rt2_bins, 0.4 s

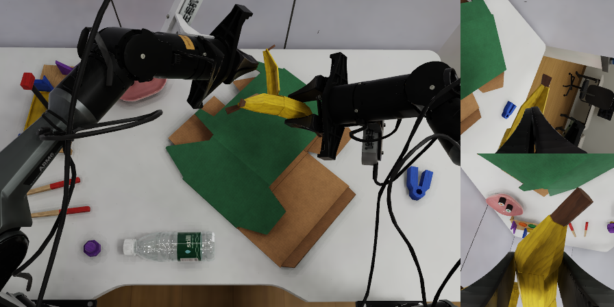R 324 -112 263, 26 68 -69, -96 16 -21, 37. L 379 -34 318, 39 -68 -62, 45 -45 77, 0. Camera -5 2 856, 39 -1 -92, 0 -100 1

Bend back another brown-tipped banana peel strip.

0 128 128 129 128 129 131 255 94 145 140 128 128 128 255
